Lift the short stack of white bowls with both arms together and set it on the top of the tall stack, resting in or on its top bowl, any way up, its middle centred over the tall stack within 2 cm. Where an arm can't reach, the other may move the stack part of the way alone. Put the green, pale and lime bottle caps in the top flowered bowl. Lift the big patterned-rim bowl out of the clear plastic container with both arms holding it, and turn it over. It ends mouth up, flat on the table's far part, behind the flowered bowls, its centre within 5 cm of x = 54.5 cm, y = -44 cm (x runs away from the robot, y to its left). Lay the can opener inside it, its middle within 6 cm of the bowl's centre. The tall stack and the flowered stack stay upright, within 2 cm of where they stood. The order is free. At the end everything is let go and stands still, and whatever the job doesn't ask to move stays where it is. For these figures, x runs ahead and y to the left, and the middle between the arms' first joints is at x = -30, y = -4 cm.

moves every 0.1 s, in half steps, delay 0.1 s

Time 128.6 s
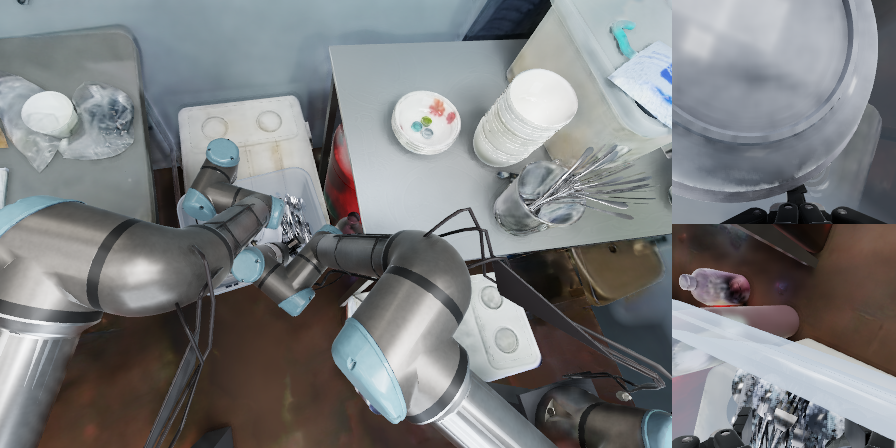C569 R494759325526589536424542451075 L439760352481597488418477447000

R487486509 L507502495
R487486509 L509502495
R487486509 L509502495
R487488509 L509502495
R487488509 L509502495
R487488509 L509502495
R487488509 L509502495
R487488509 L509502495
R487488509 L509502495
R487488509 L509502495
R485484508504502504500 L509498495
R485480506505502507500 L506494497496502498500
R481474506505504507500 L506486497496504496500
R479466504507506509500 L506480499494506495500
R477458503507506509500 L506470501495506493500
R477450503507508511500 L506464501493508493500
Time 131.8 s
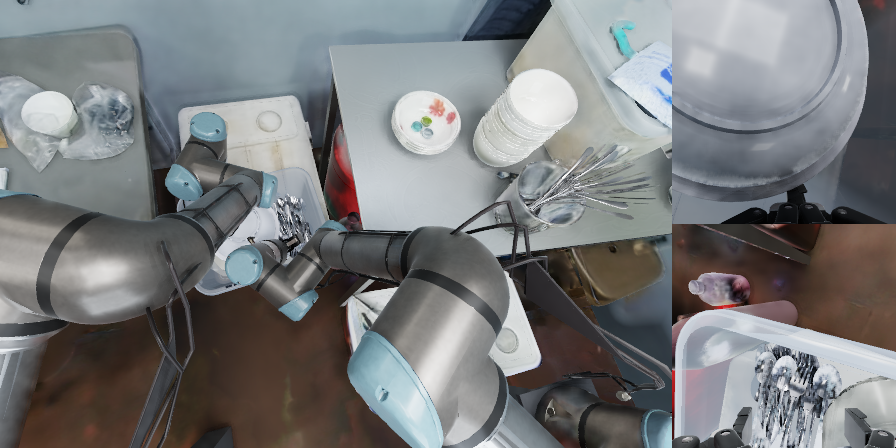C569 R492740322523589539419539457074 L439742352487598482414480453000

R492456499504504504500 L515468488494504495500
R492454497504504504500 L516464486494504495500
R492460499504502504500 L515470488496504496500
R492456497504504504500 L516468486496504496500
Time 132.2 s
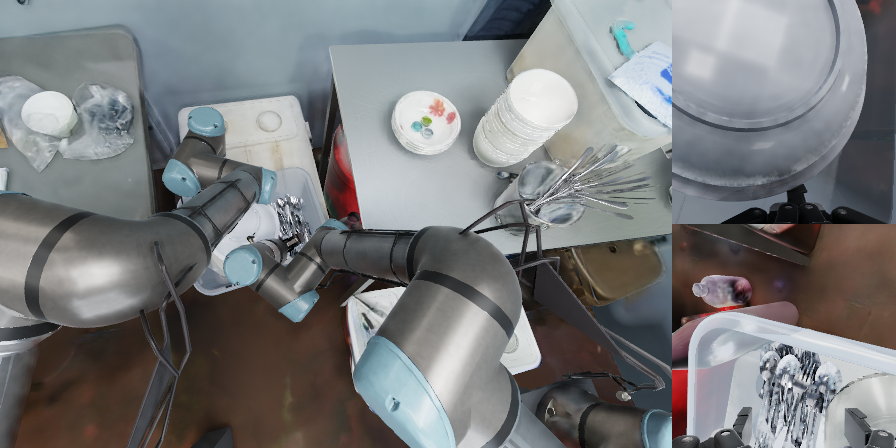C569 R492736321523589539418539458074 L439738351488597481413480454000

R494452497504504504500 L516464486496504498500
R494460499504504504500 L515472488
R494456497504504504500 L518468486
R494454495504504504500 L520464486496504498500
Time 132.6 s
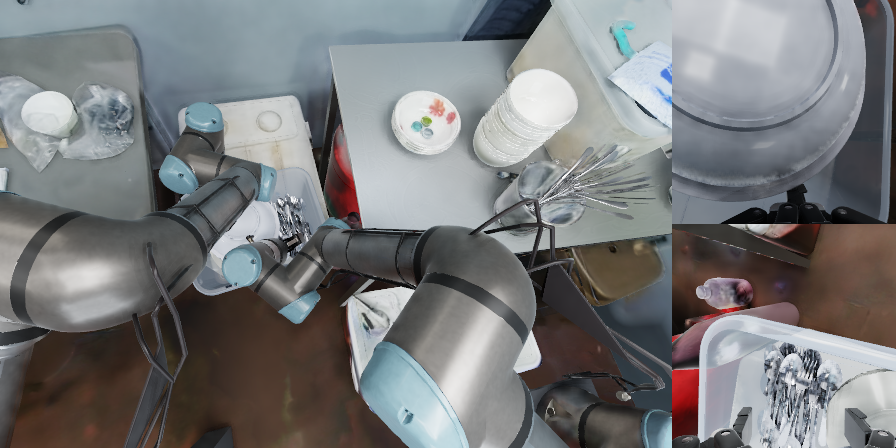C569 R492732320523589539418539459074 L440734351489597480413481455000

R494460497504502504500 L517470488
R494460497504502504500 L517470488496504496500
R494462497504502504500 L517472488496504496500
R494466499504504504500 L517476488
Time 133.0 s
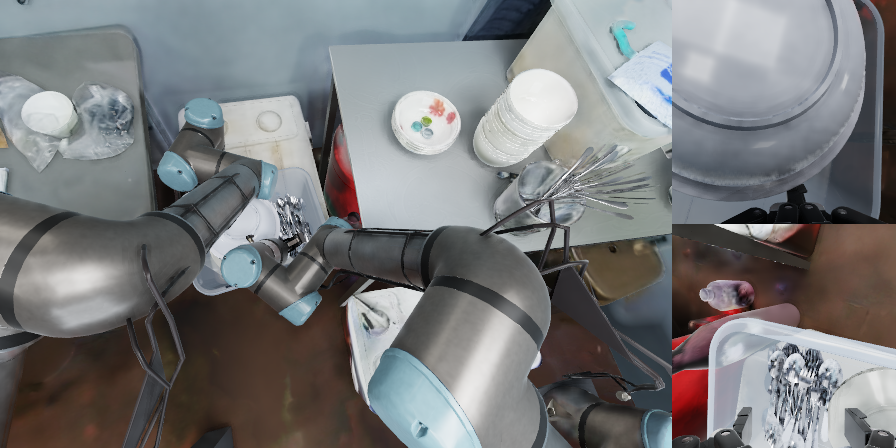C569 R493728318523589539417539460074 L440730350489597480412481456000

R494468499504504504500 L515478490
R494474501 L515486490
R492480503 L513492491
R491484505 L513496491
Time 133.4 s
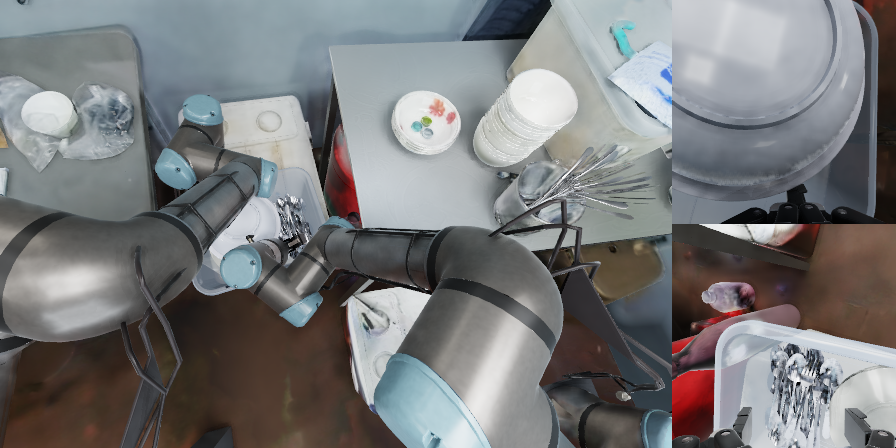C569 R493726318523589539416538461074 L441727350489597480412481457000

R491488507 L511498493
R491488507 L511500493
R491490507 L511500493
R491490507 L511500493
R491490507 L511500493
R491490507 L511500493
R491490507 L511500493
R491490507 L511500493
R491490507 L511500493
R491490507 L511500493
R491486507 L513496491
R491482505 L513492491
R494472501 L515484490496504498500
R494466499504502504500 L517478490
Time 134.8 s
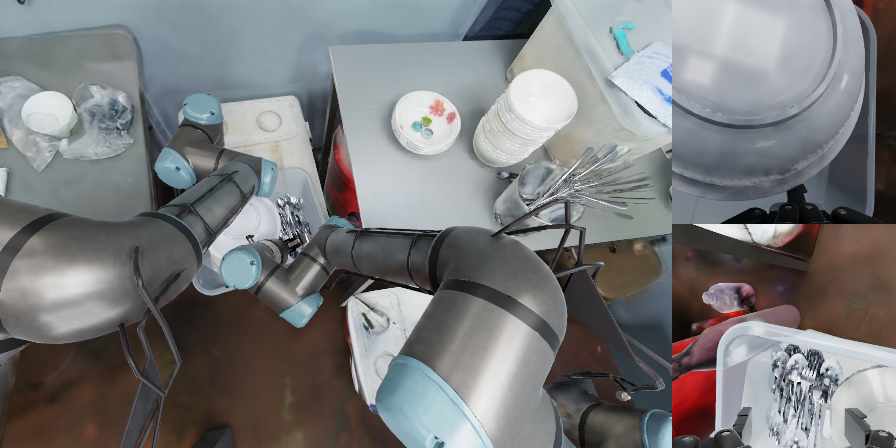C569 R493725317523589539416538461074 L441726349489597480412481457000

R496458496504504504500 L519470488496506498500
R499452494504504504500 L522462486496506498500
R499456494504504502500 L520466486496504498500
R499454494504504502500 L522462486496504498500
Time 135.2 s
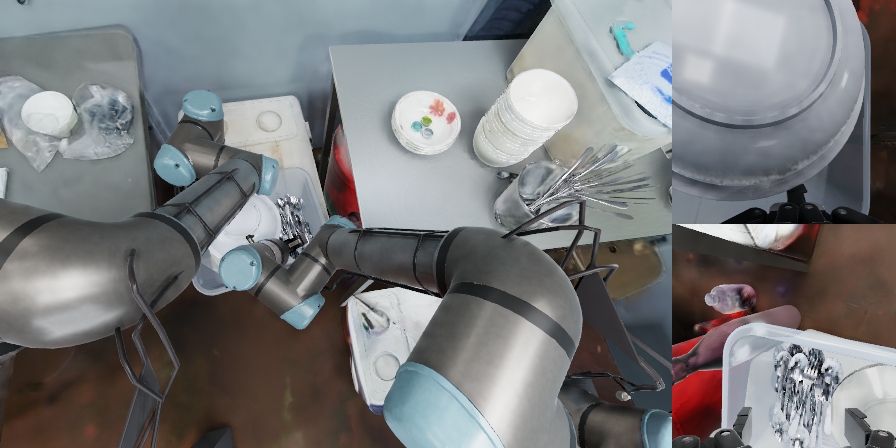C569 R494721316523589539416538462074 L442723349489597479411481459000

R499452494504506502500 L522462486496504498500
R498456496504504504500 L522466486
R499454494504504504500 L522462486498506498500
R501452494504504504500 L524462487498506498500
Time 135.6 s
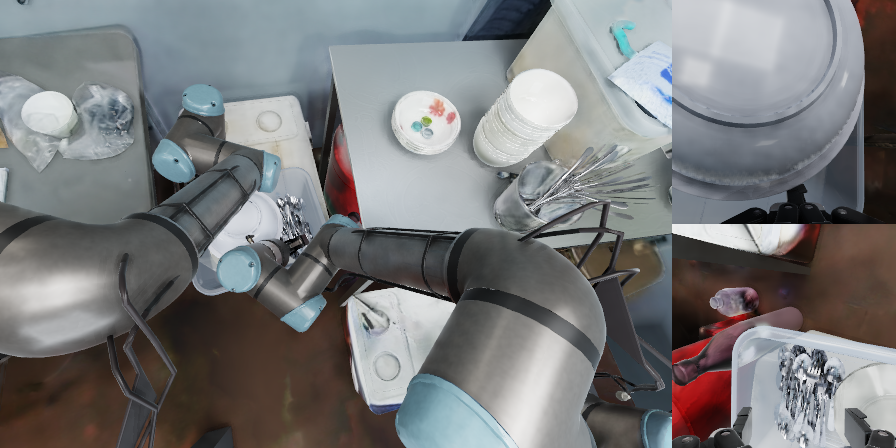C569 R494717315524589539415538463074 L443719348490597479410482460000

R501456494504504504500 L522466486498506498500
R501454494504504504500 L524464487496504498500
R503452492504506504500 L524462487496504498500
R503458494504504502500 L524466487496504498500
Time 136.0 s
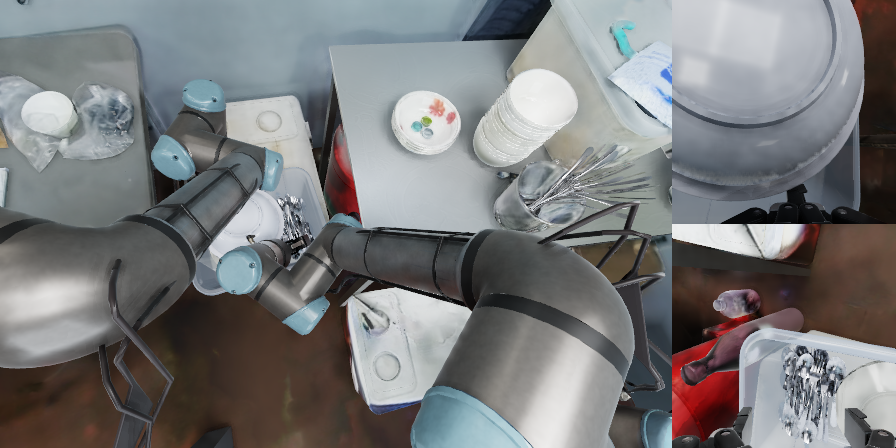C569 R495712313524589539414538465074 L445714348489597479410482462000

R503456494504504502500 L524462487496504498500
R505454494504504502500 L526462487496504498500
R504458496 L524466487
R505456494504504504500 L526464487496504498500
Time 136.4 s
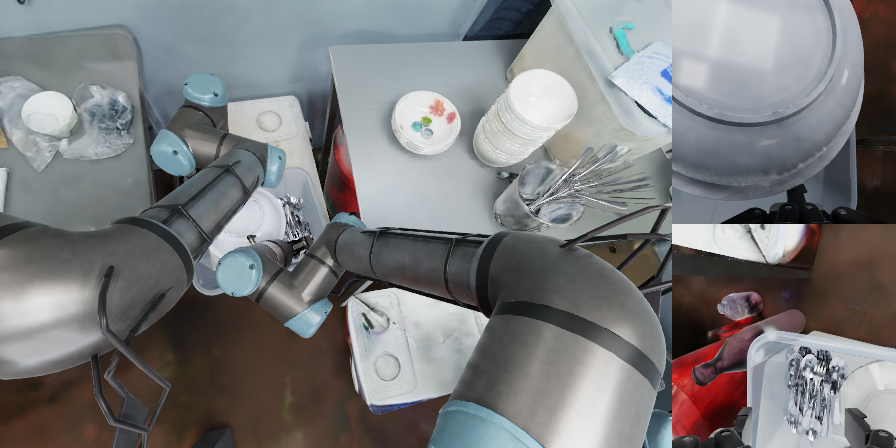C569 R496708312524589539414538466074 L447710347490597478409482463000

R507454495504504504500 L526462485496504498500
R507458495502504504500 L526466487
R507456495 L526464487498504498500
R509456495502504502500 L528462485
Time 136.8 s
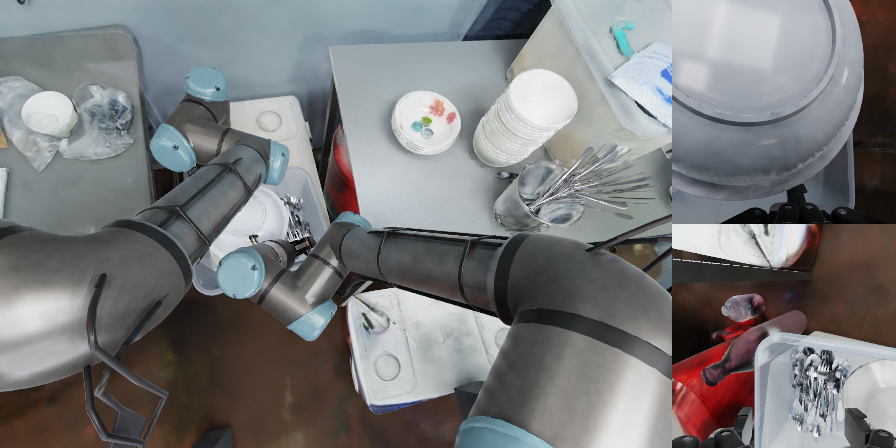C569 R498704310524589539413538467074 L448705346490597478409482464000

R506460497 L526466487498504498500
R510458497504504502500 L528464487
R511456495504504502500 L530464487496504498500
R510460497504504502500 L528468487
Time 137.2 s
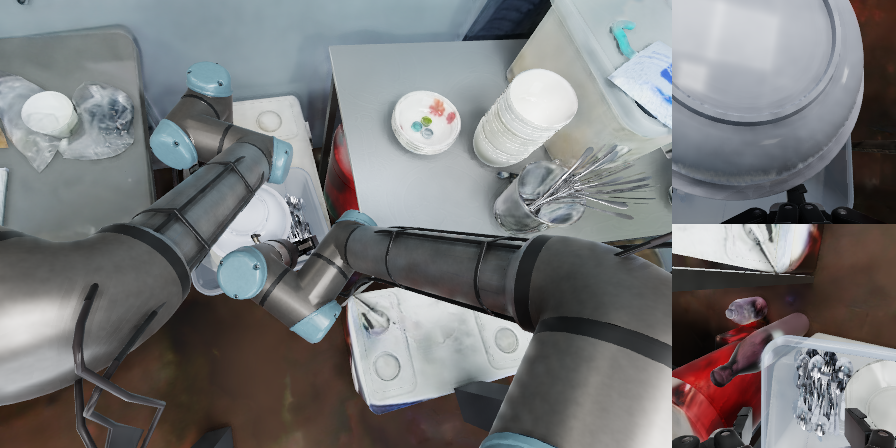C569 R500699309525589538413538468074 L450701346490597478408482465000

R510458497 L530466487
R512458497 L532464487
R510462497 L530466487498504498500
R514460498 L532466487
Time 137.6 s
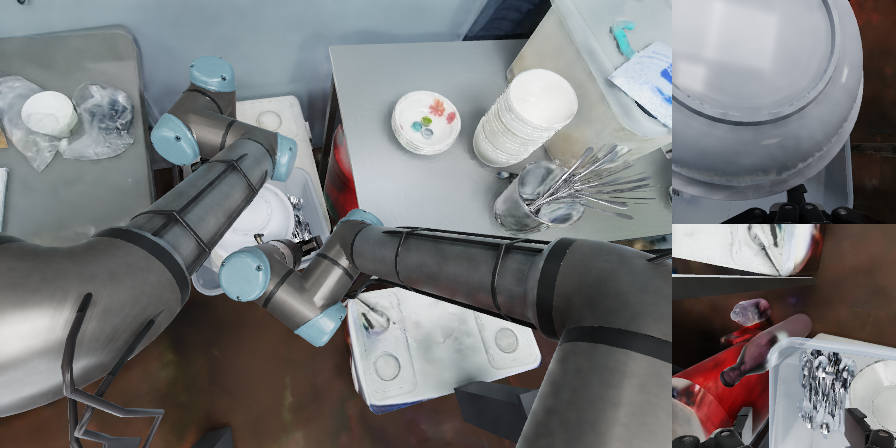C569 R501695308525589538413538469074 L453697345490597478408482466000

R516458498504504504500 L534464488
R516462500 L532468487
R518462500 L534468488
R518460500 L534466488
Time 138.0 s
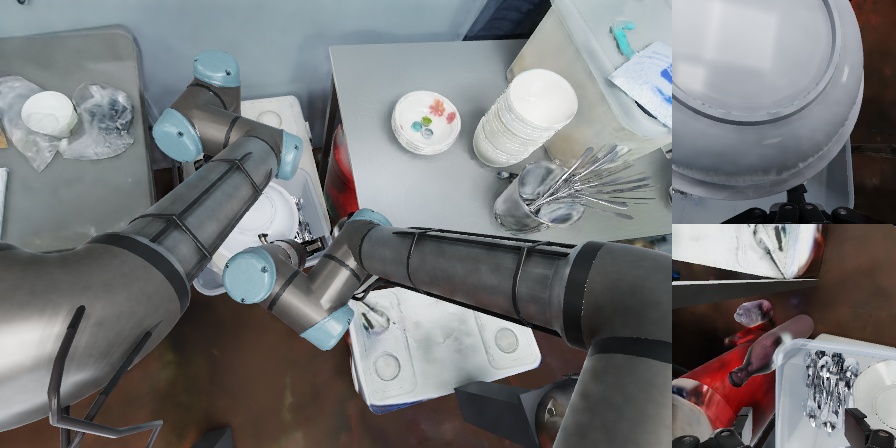C569 R504691307525589538412538470074 L456693344490597478407483467000

R516464500 L532470487
R518462500 L534468488
R520462500 L536466488498502500500
R518466500 L534470488
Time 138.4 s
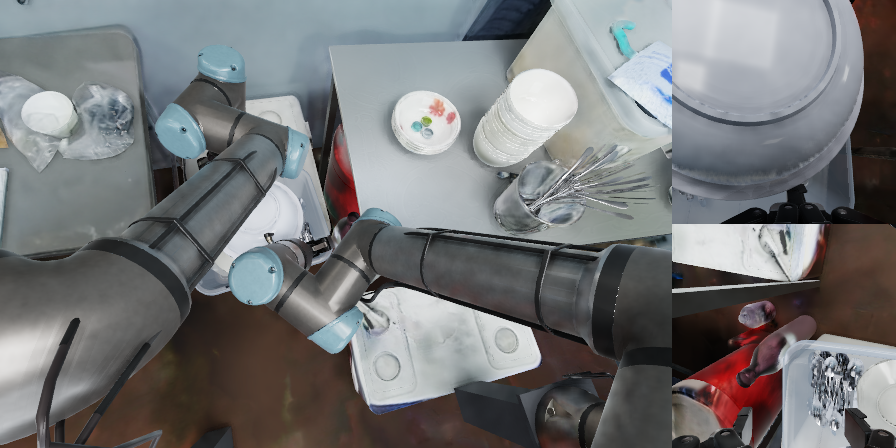C569 R506687306525589538412537471074 L458689344490597478407483467000

R520464500 L538468488
R522464500 L538466488
R520466502 L536470488
R522466502 L538468488
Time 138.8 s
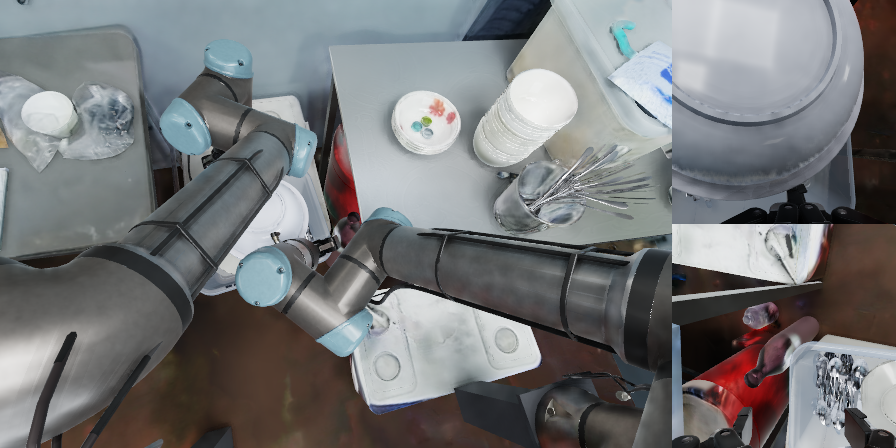C569 R509684305525589538412537471074 L461686343489597478407482468000

R524464501 L540468488
R522468502 L538470488
R524466503 L540470488
R526466503 L542468489
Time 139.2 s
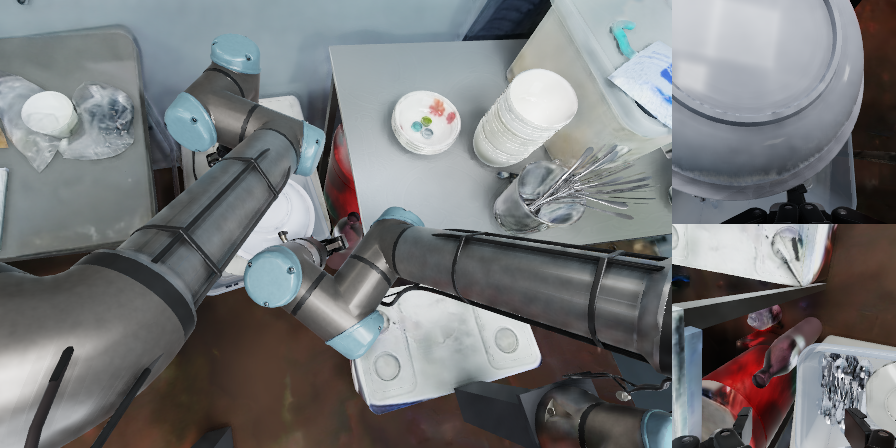C569 R513680305525589538412537471074 L465682342489597478407482468000

R522468502 L537472490
R524468503 L540470488
R526468503 L542470489
R524470503 L540474488
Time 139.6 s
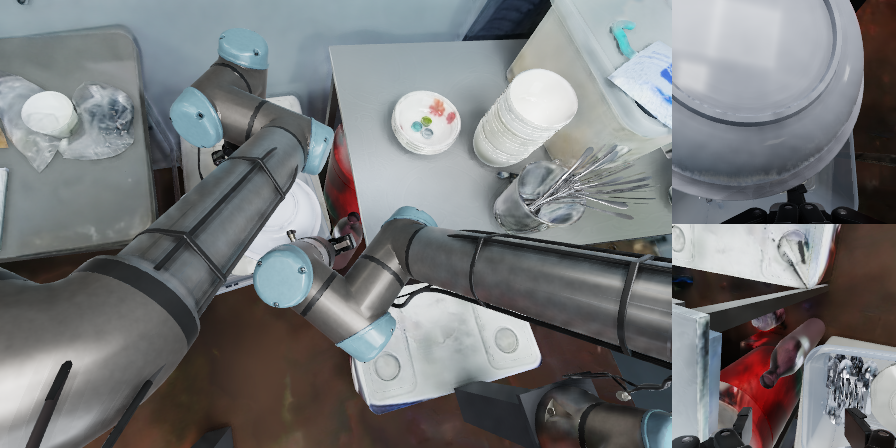C569 R516677304525589538412537471074 L468679342489597478407482468000

R528470503 L542472489
R530468503 L544472489
R526472505 L539474490
R528472505 L541474491
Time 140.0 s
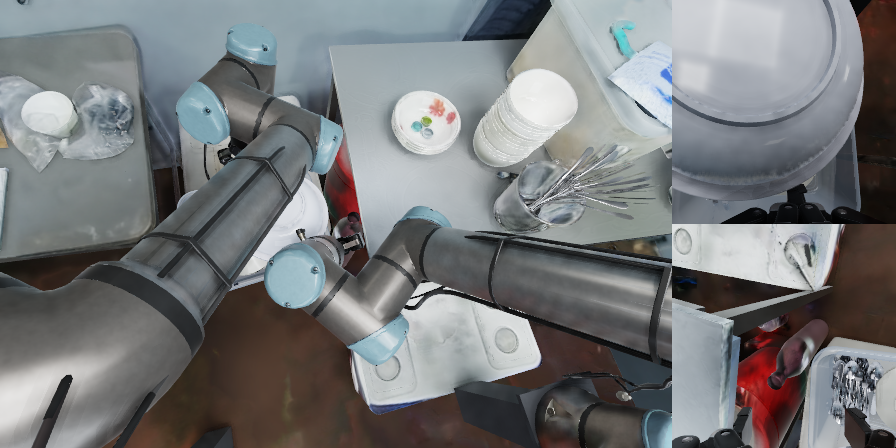C569 R520674304525589538412537471074 L472676341489597478407482468000

R530470505 L543472491
R526474505 L541476491
R528472505 L543474491
R530472505502498502500 L545474491
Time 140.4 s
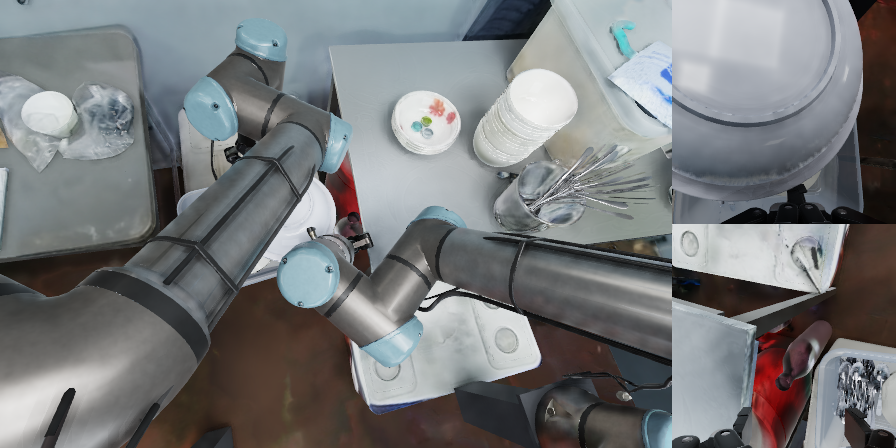C569 R524671303525589538412537471074 L475673341489597478407482468000

R525474507 L541476493498498498500
R523478507 L537480492
R519480508 L533482492
R515482508 L531484493
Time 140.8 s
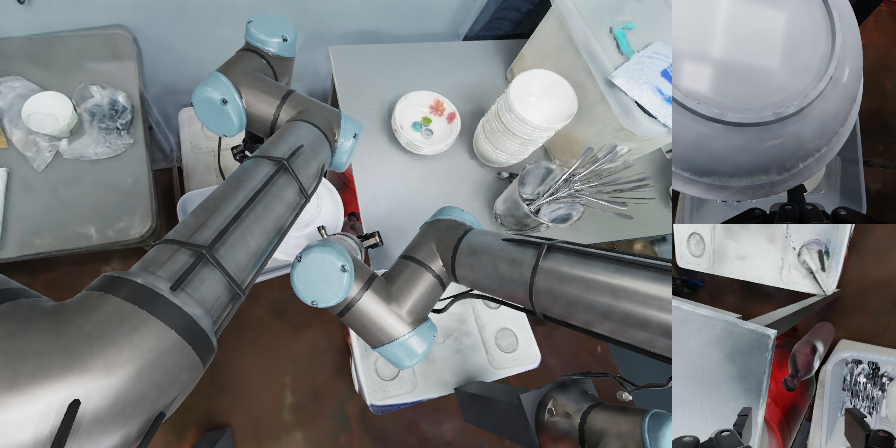C569 R528669303525589538412537470074 L479671341489597478407482467000

R513484508 L529486493
R511486507 L527488493
R509486507 L525488493
R507488507 L523490493
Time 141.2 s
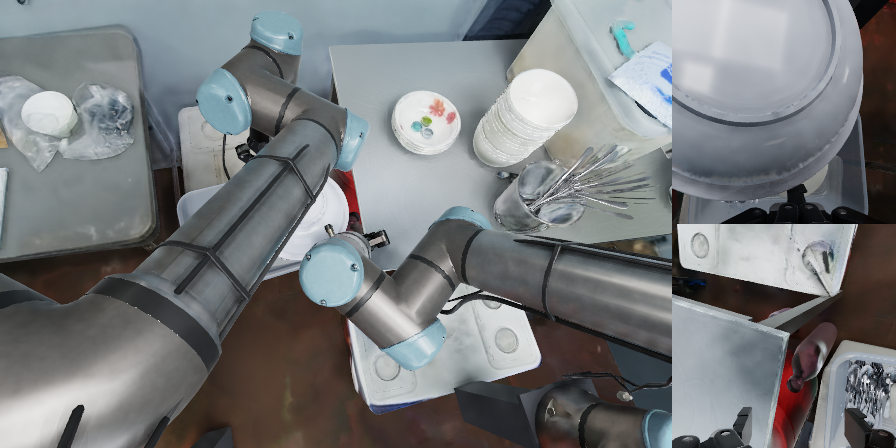C569 R530667304525589538412537470074 L481670341489597478407482467000

R505488507 L521490494
R505490507 L521492494
R503490508 L521492494
R503490508 L519492494
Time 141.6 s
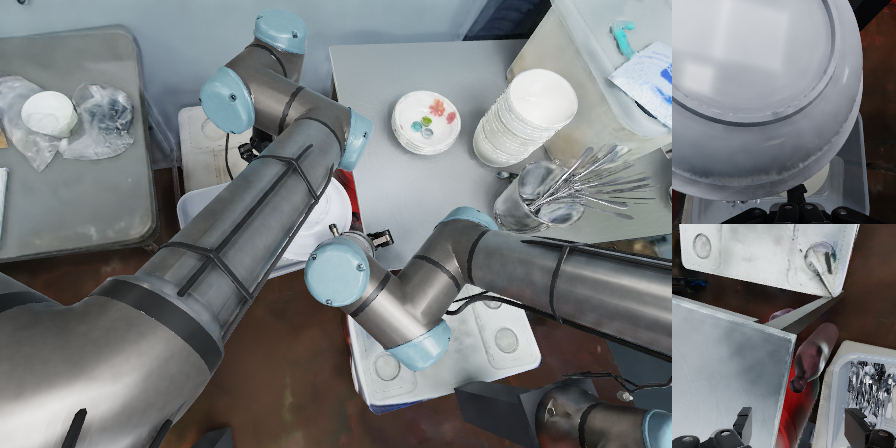C569 R531667304525589538412537470074 L483669341489597478407482467000

R503490508 L519494494
R503490508 L519494494
R503490508 L519494494
R501490506 L519494494
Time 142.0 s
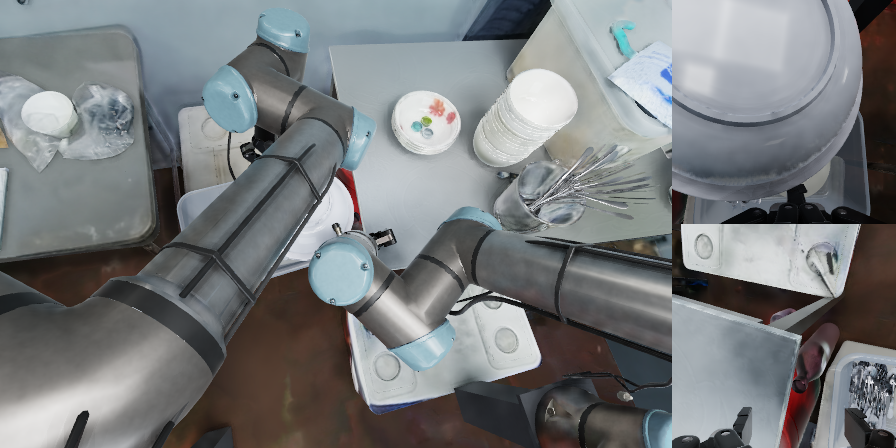C569 R533666304525589538412537470074 L484668341489597478407482467000

R501492506 L517494494
R501492506 L517496494
R501492506504498502500 L517496494
R501492508 L517496494498498498500
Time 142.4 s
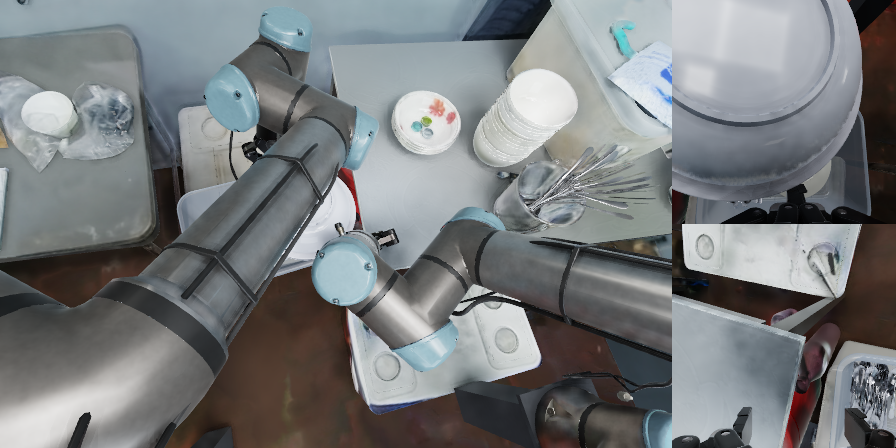C569 R533666304525589538412537470074 L484668341489597478407482467000

R501492508 L517496494
R501492508 L517496494
R499492508 L515496494
R497492508 L513498493
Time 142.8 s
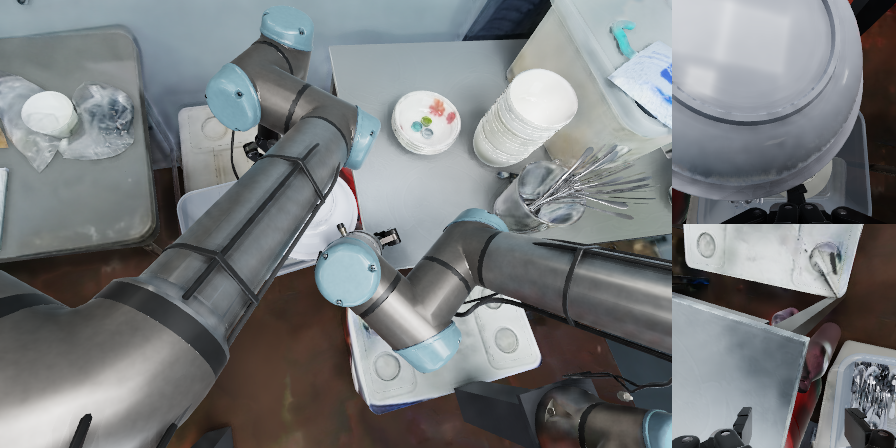C569 R534666304525589539413538469074 L485667341490597478408482466000

R497492508 L513498493
R495494507 L511498493
R495494507 L511498493
R495494507 L511498493
R495494507 L511498493
R495494507 L511498493
R495494507 L511498493
R495494507 L511498493
R495494507 L511498493
R495494507 L511498493
R495494507 L511498493
R499492508 L515496494
R503490508 L519494494
R511486509 L527492495
R519484510 L535488494
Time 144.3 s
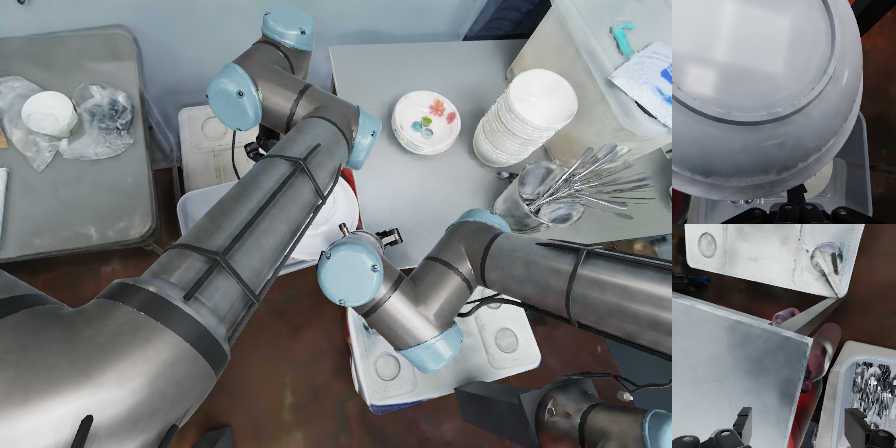C569 R535665304525589539413538469074 L486667341490597478408482465000

R529482511502498502500 L541488495498498498500
R535482512 L547490493
R535484512 L547492493
R537484512502496502500 L549492493498496500500
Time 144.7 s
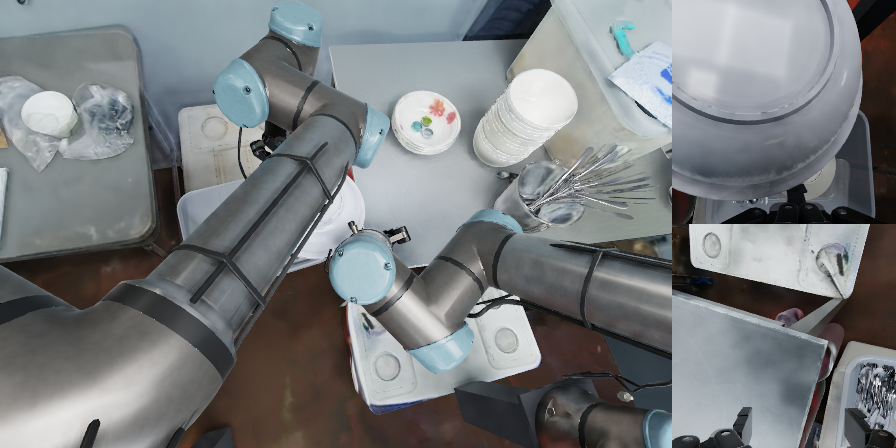C569 R539664305524589539413538468074 L489665341490597478408483465000

R537486514 L549492493
R535488514 L547494495
R536488516502496502500 L549496495498496498500
R536490516 L549496495
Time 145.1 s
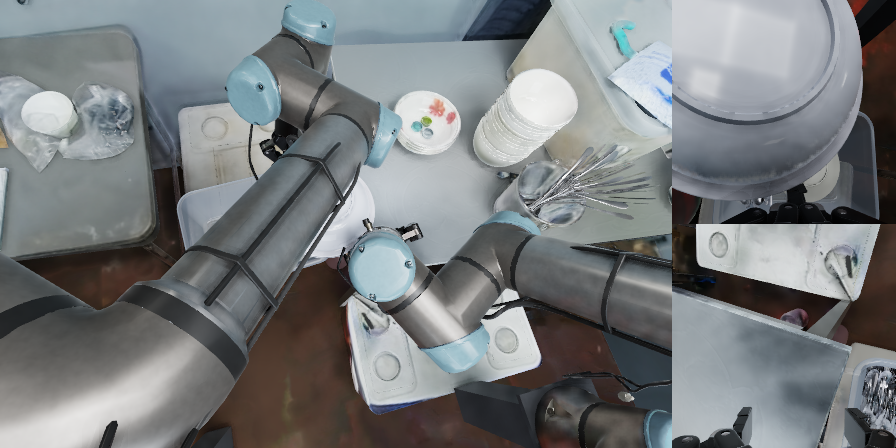C569 R544663305524589539414538467074 L494664341490597478409483463000

R534490516502496502500 L547498495
R536492516 L549500495498496498500
R536492516502496502500 L551500496
R534494516502496502500 L547502495
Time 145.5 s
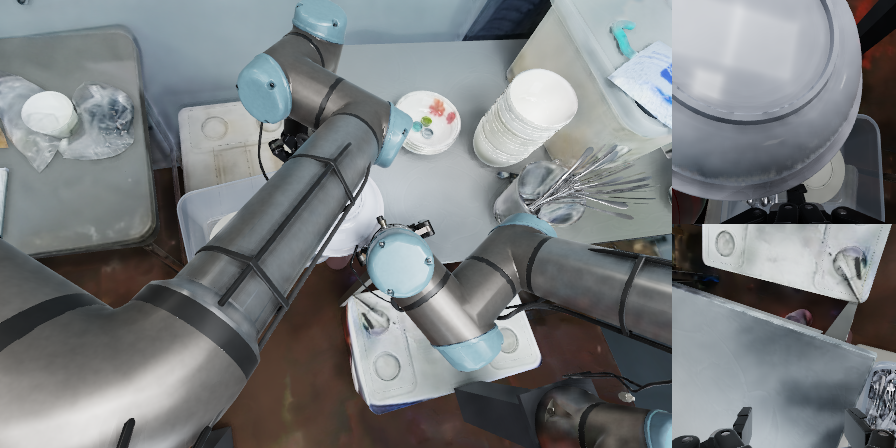C569 R549662307524589539414538465074 L498663341491597478409483462000

R536496518502494502500 L549504497498496500500
R536496518504494502500 L549504497
R534498518504496502500 L547506497498496498500
R536498518502496502500 L549506497496496498500
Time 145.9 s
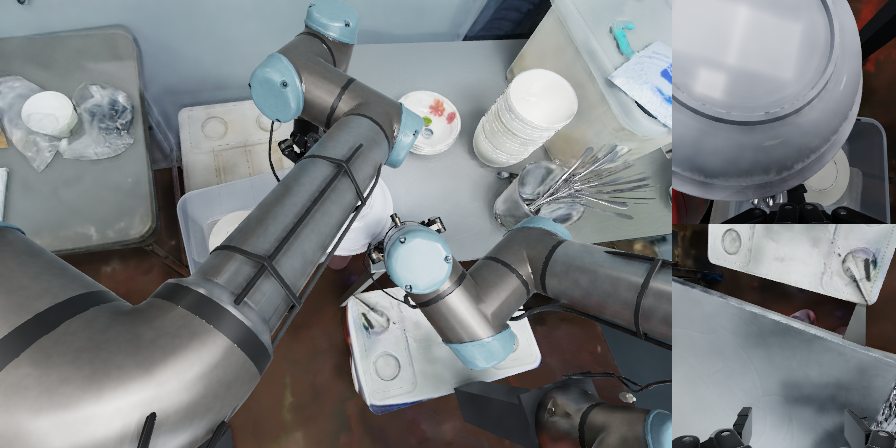C569 R554662308523589539415538463074 L502664342491597477410483460000

R536500518 L551508498496496498500
R534500518502496502500 L549508497
R536502516 L549510495498496498500
R536504516502496502500 L551512496
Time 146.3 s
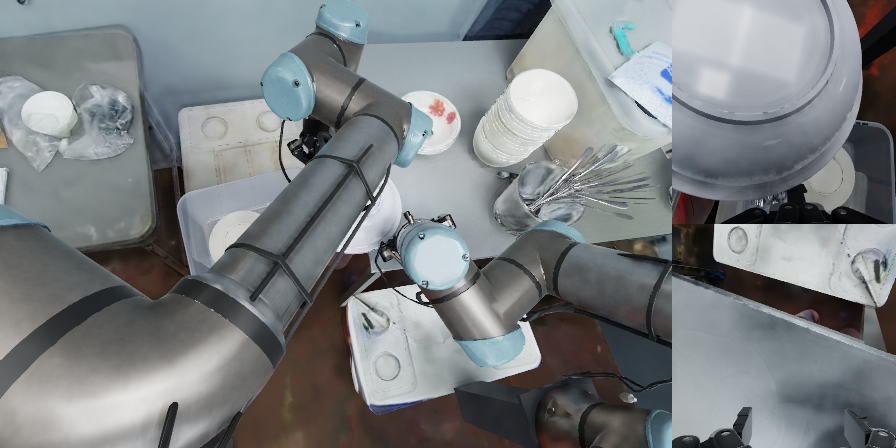C569 R559663310522589540416538462074 L507664342492597477411483459000

R534504516 L547512495498496498500
R534506516502496502500 L551514496
R537506514 L553516496496496498500
R533506512502496502500 L549516493
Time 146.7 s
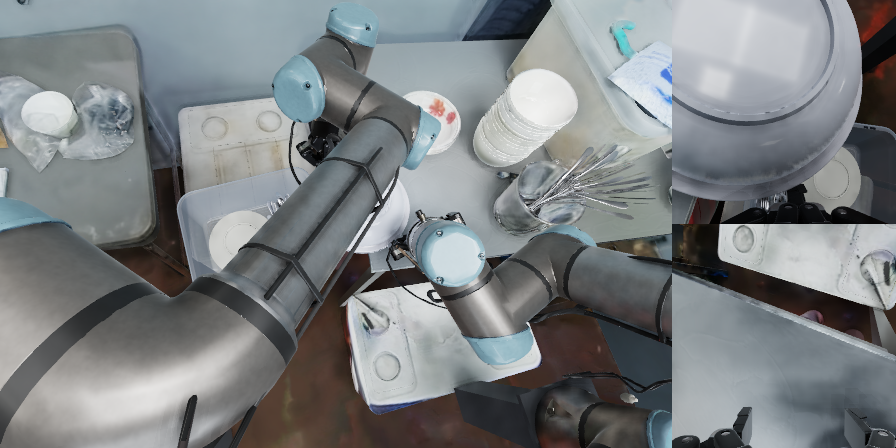C569 R564664311522589540416538461074 L511666343493597477411483457000

R533508510 L551518492
R534510506500498500500 L551520490496500496500
R532510506 L549520490
R528510501 L548522489496502496500
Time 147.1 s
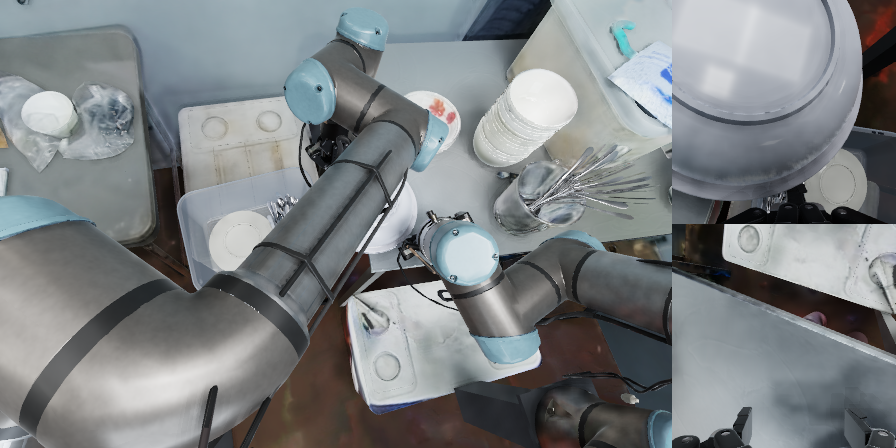C569 R568665312522589540417538459074 L516668343494597476412483456000

R524510499500500500500 L546524489496502496500
R518510498 L542524489496502496500
R512510497500502500500 L536522488496502496500
R508508499 L529520489496502496500
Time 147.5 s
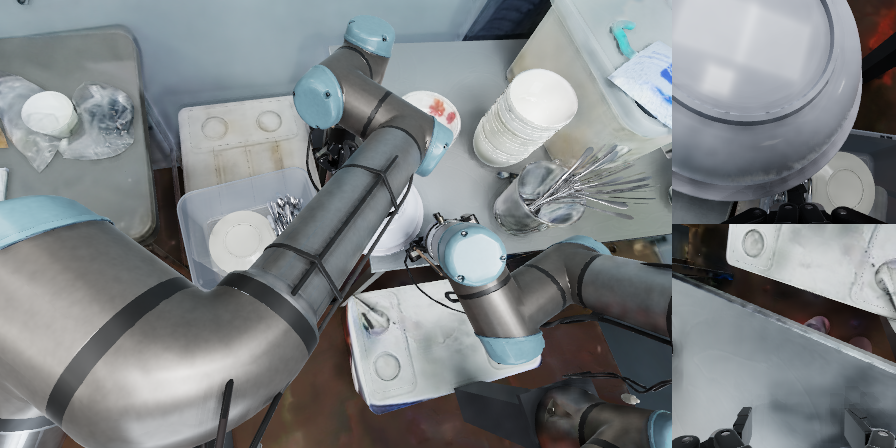C569 R572667311522589539417539459074 L519670342495597475411484457000

R504508500 L525518489496502496500
R500506502500502500500 L521516490
R498506504 L519514492
R498504502 L513510493
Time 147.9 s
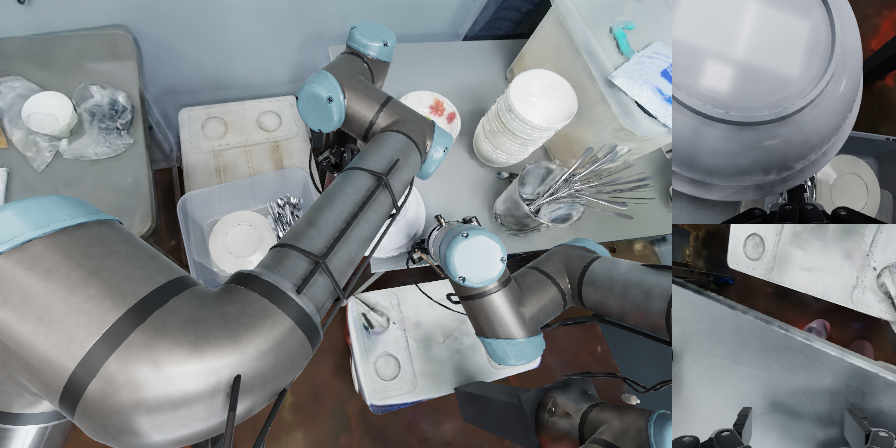C569 R573668310523589538417539459074 L521672342496596474411484457000

R500504500500500500500 L509508495
R500504500 L504506496
R500504498498500500500 L502506498
R504504496 L498506502
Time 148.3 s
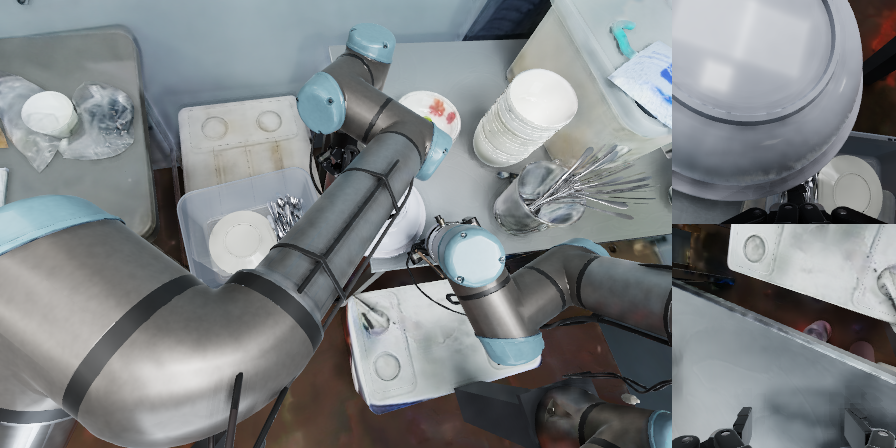C569 R574669310524589538417539459074 L521673342496596474411485457000

R509502493 L491504505
R513502491 L487504509
R515502490 L485502512
R515498490 L482498514
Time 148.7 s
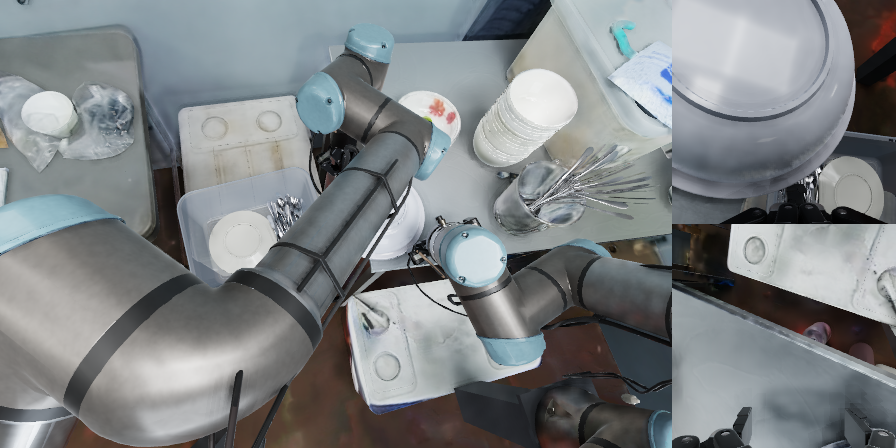C569 R574669310524590537417539459075 L521673342497596473411485458000

R515494490 L483494512
R511482491 L487482511
R509470493 L489472509
R507462495 L491462507
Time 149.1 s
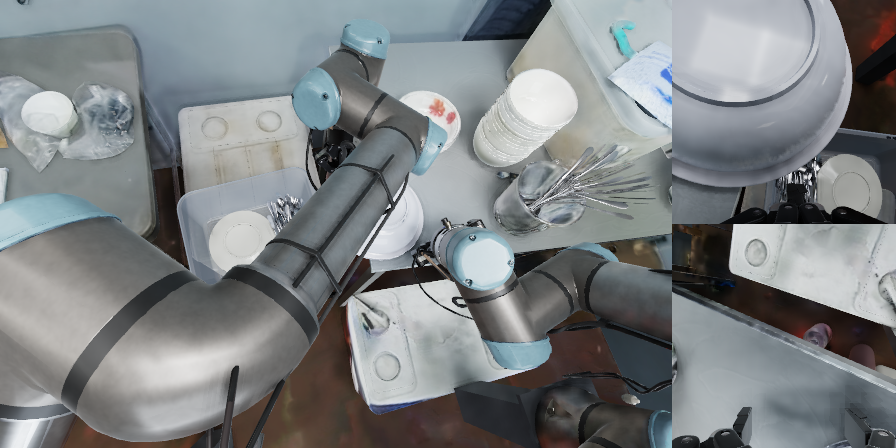C569 R576668309524590537417539459075 L520673343497596473411485458000

R504458496 L493454505
R502454498 L493448505
R502452498 L495446506
R502464498 L495458506
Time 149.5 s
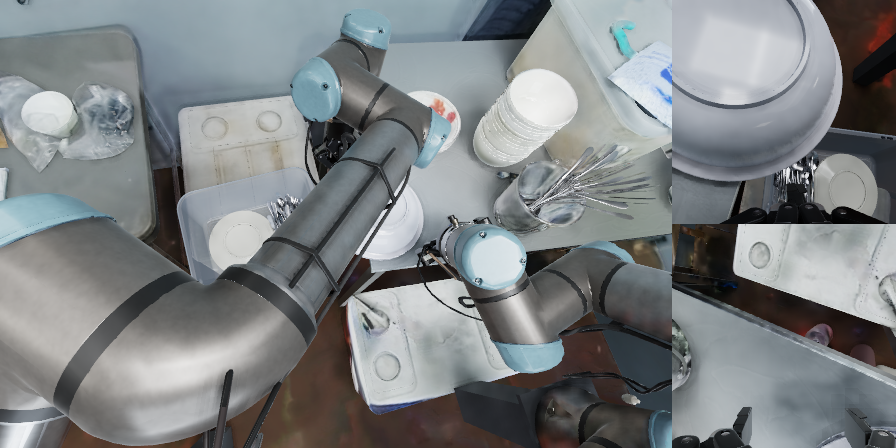C569 R577663308524590537417539459075 L519668343496596473411485458000

R502474498 L495470506
R500486500 L496480504
R500494500 L498488504
L498492504
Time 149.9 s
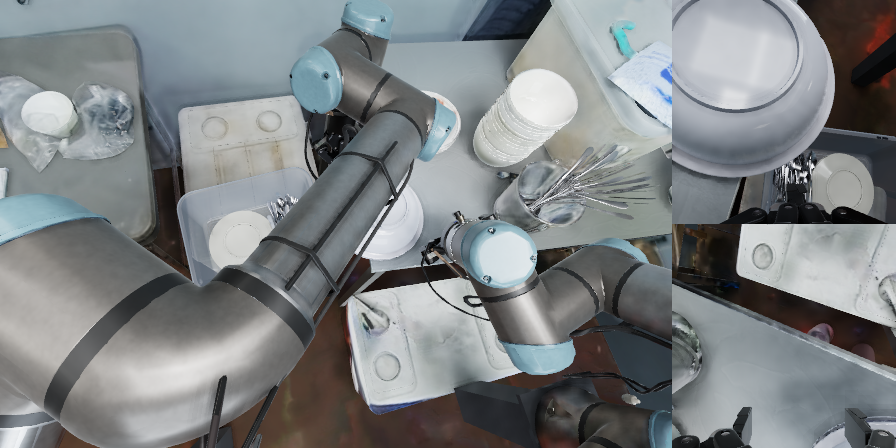C569 R577659308524590537417539459075 L519664344496596473411485458000

L498496502
hold
hold
hold
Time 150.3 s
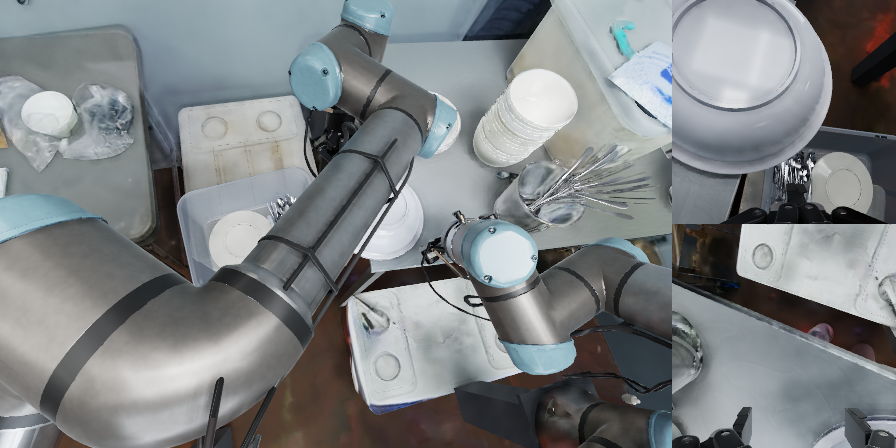C569 R577659308524590537417539459075 L518663344496596473411485458000

L500504500
L500506498
L500504500
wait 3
L480488498496492500500
L422452493491474495500
L343398480481446488500
L259334459470416479500
